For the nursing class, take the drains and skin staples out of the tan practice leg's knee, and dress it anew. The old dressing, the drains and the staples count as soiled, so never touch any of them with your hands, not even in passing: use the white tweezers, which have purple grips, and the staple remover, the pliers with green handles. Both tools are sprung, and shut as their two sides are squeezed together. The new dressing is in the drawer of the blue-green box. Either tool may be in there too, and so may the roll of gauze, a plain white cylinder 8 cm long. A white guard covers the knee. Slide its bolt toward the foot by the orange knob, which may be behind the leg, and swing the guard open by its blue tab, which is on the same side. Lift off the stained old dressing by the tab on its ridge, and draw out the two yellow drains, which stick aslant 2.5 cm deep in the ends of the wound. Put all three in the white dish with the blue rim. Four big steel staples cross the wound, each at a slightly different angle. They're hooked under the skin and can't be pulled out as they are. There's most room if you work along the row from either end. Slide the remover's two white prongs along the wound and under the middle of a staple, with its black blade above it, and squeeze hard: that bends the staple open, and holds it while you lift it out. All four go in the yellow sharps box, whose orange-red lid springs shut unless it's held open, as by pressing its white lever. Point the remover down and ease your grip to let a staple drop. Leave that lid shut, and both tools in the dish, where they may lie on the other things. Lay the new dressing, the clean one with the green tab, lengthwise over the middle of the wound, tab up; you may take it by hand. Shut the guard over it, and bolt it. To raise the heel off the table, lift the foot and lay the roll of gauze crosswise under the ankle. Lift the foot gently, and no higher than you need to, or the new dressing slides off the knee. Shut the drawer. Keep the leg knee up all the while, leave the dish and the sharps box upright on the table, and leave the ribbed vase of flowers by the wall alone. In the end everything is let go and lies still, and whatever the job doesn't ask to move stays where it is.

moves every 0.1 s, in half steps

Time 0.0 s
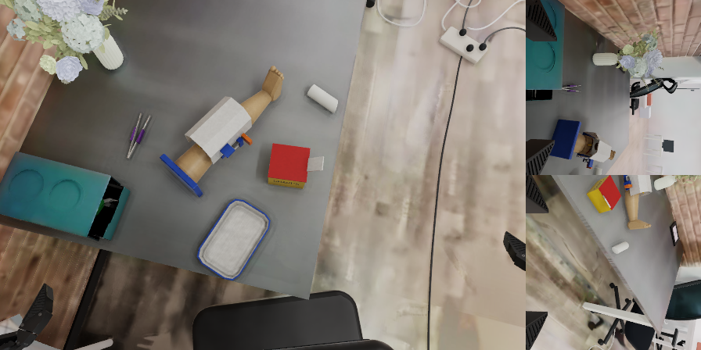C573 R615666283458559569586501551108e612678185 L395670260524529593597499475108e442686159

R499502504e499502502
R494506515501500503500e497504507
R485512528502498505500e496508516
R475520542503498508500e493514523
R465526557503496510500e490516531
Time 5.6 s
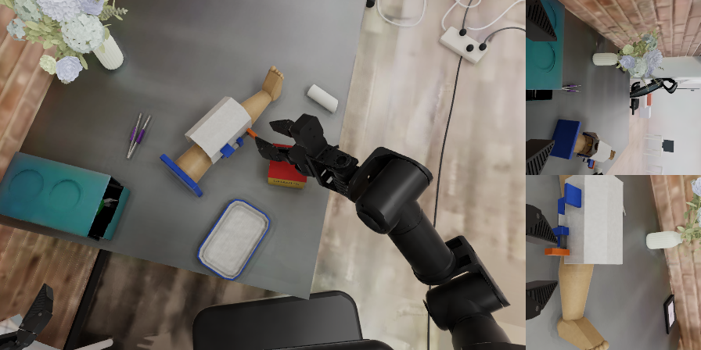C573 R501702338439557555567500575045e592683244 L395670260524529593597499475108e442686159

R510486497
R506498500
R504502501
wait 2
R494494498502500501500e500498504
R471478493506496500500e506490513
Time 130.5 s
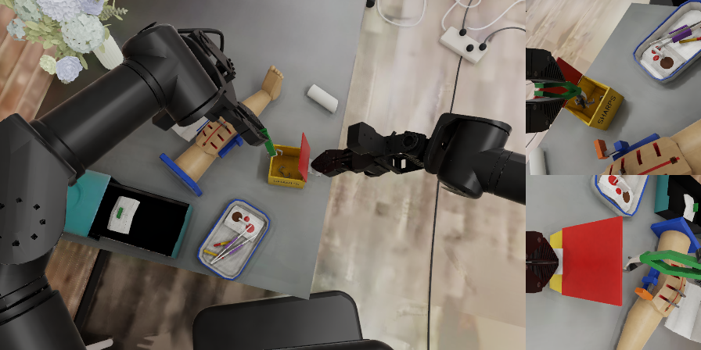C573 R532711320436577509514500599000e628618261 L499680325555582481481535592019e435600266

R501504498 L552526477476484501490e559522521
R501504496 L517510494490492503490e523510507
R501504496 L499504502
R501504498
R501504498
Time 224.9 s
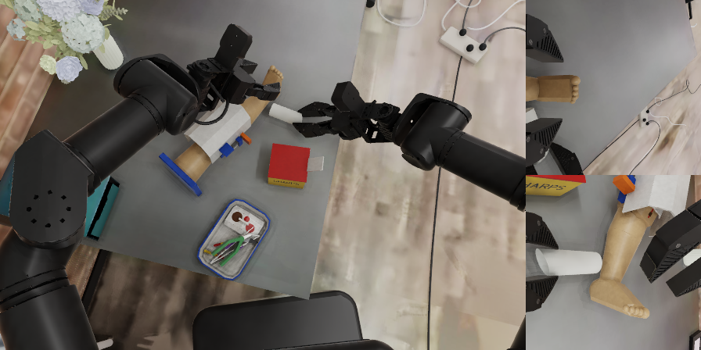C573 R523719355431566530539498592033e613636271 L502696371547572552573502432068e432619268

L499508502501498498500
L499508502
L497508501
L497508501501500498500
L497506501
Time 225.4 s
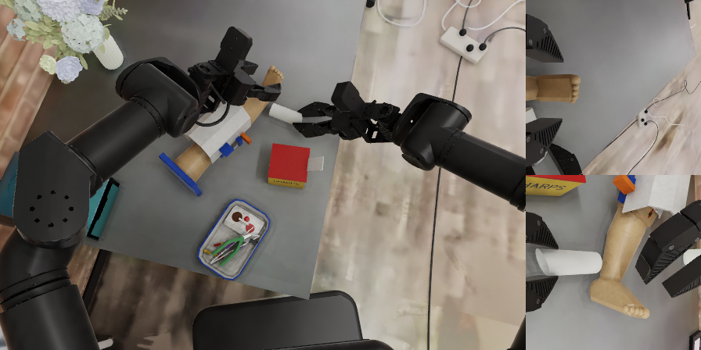C573 R523719355431566530539498592033e613636271 L502697371547571552573501432068e432620268

L497508501
L497506501501498498500
L497508501
L497508501
L497506501
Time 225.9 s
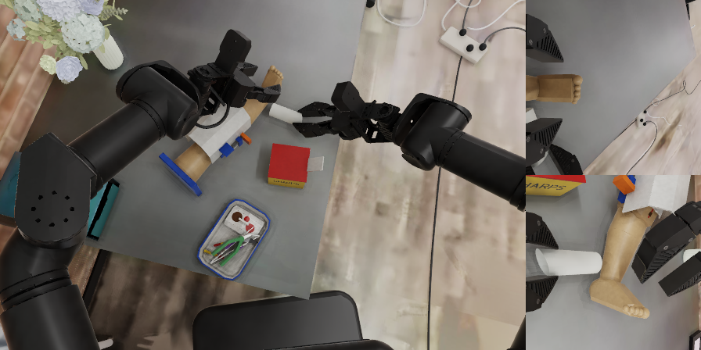C573 R523719355431566530539498592033e613636271 L502698371548570553574501432068e431622268

L497506501501500498500
L499506502
L497506501
L495502502
L497502501
hold
L497502501
L497502501
L497502501
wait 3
L503510508
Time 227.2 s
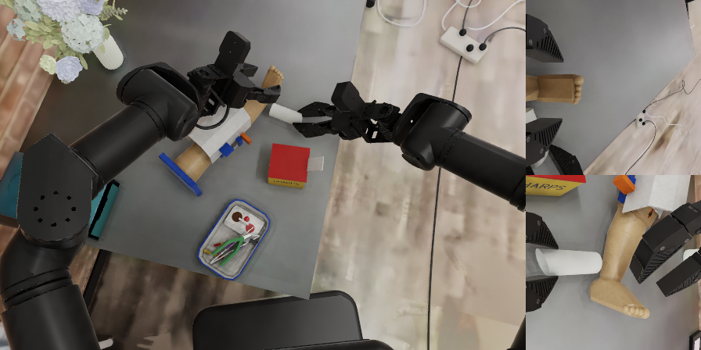C573 R523719355431566530539498592033e613636271 L502699372548570553574501432068e432623268

L508518514
L514524514
L512526513500498500500
L508524514
L510522513
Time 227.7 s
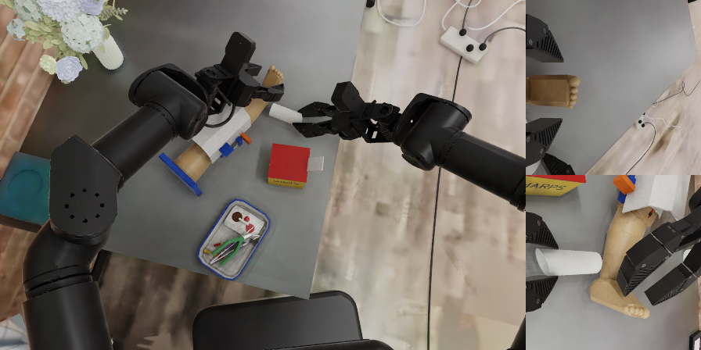C573 R523719355431566530539498592033e613636271 L505704375548569554574500433068e437627270

L510518513
L511518511
L507514509
L506512507
L505510504
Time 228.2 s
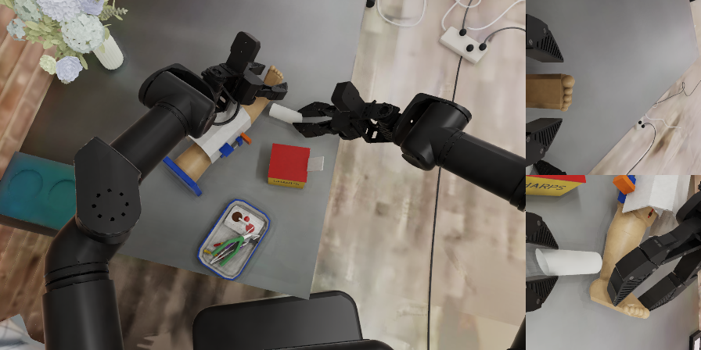C573 R523719355431566530539498592033e613636271 L507707378548569554574500433068e444631271

L502506501500500500460
L501502498500500500460
L501502498500500500460
L500502500498500499460
L500502500498500499460
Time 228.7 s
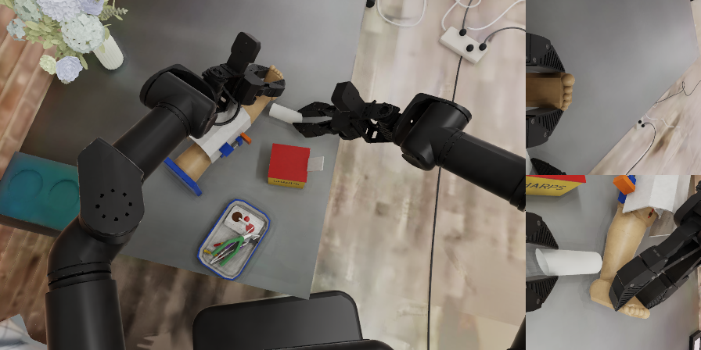C573 R523719355431566530539498592033e613636271 L507708378548569553574500433042e444631271

L500502500500500500460
L500502500500500500460
L501498498
L499496497
L499492497503500499490e482506495
L497488497e476506495
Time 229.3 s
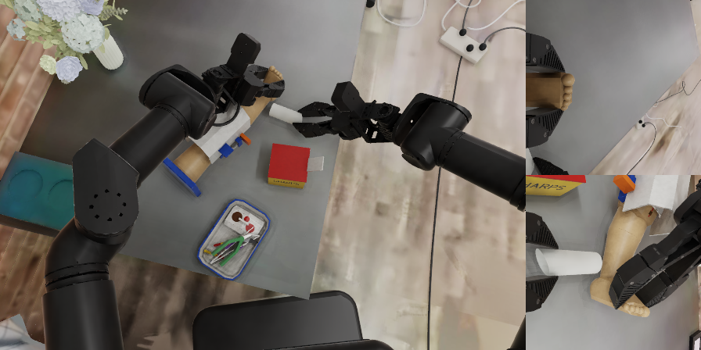C573 R523719355431566530539498592033e613636271 L507708377548569554574501433042e442632270

L498480499504500495490
L502474501505500493490
L502472501507500494490
L500470500507500494490
L502470501507500494490
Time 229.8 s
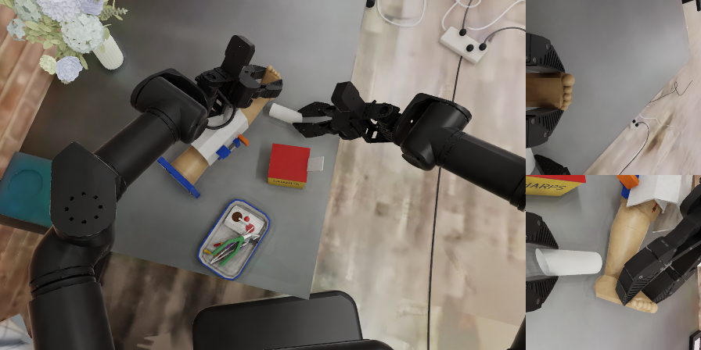C573 R523719355431566530539498592033e613636271 L506705376550566556574500433042e437632269

L502472501506500496490
L504476501
L503478503
L504480506
L504480506
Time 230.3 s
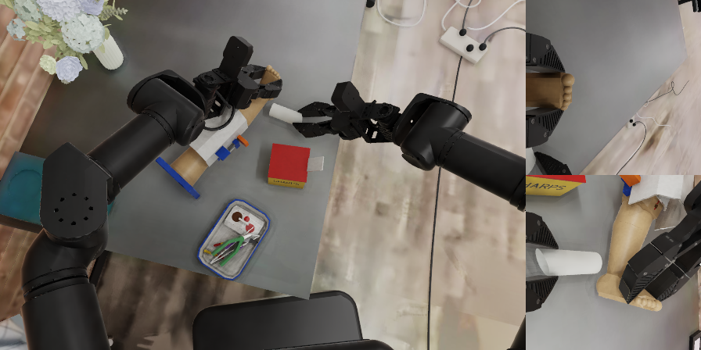C573 R523719355431566530539498592033e613636271 L505703375551565556574500433042e434631269

L504482506
L503482508
L503482508
L504482506
L503482508
L503482508
L504482506
L503482508
L503482508
L504482506
L503482508
R498502499 L503480508
R496504500 L505480508
R496506500 L505478508
R497506501 L505478508
R499504502 L505478508
R497504501 L507478509
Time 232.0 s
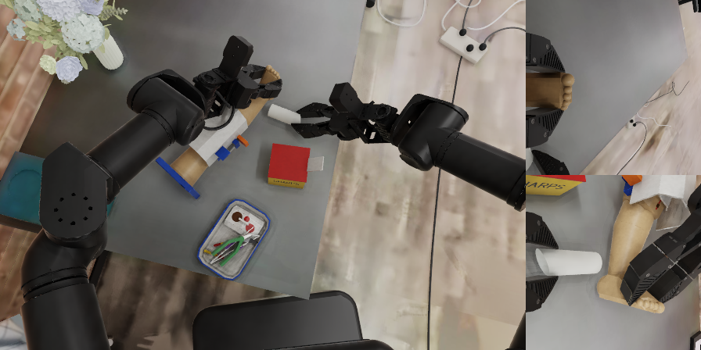C573 R522720355431566530539498592033e612636272 L505703376551565556574500433042e434631269

R497504503 L507476509
R497504503 L507478509
R499504504 L507478509
R499504502 L507478509
R499504502 L507478509
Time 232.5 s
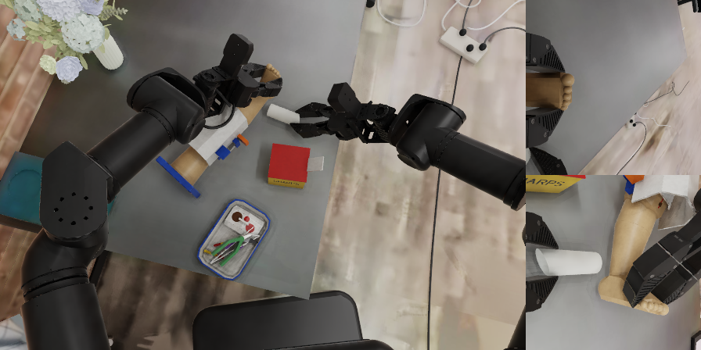C573 R521721355431566531539498592033e611637272 L505702376551565556574500433042e435630269

R497502501 L507480509
R495502502 L508480507
R495502502 L508480507
R497502503 L508478507
R497502503500502500490 L508478507
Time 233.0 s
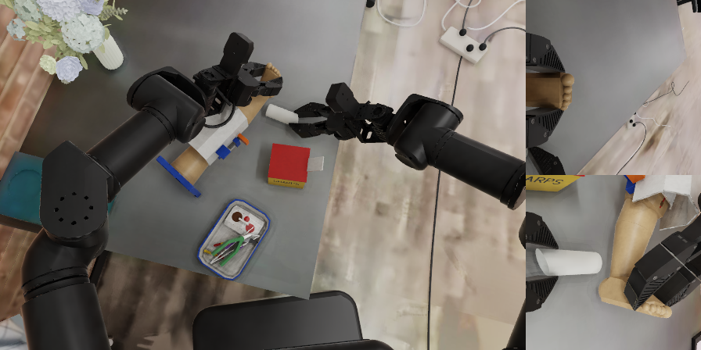C573 R520722356432566531539498592033e610637272 L506702376551565556574500433042e435630269

L508480507e498504499
L508482507e498506499
L506484507502500494490
L502488505
L502490505
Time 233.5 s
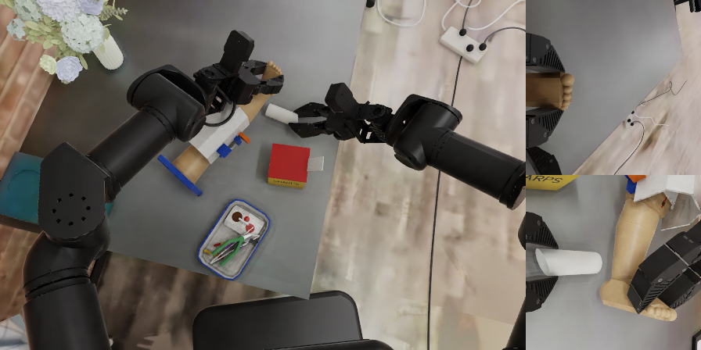C573 R520722356432566531540498592033e610638273 L506700377551565557574500433042e435631269

L503490503
L503490503
L503490503
L503490503
L503490503
L503490503
L503492503
L504492501
L504494501
L504494501
L504494501
L504494501
L504494501
L504494501
L504494501
L504496501
L504496501
L504498501
hold
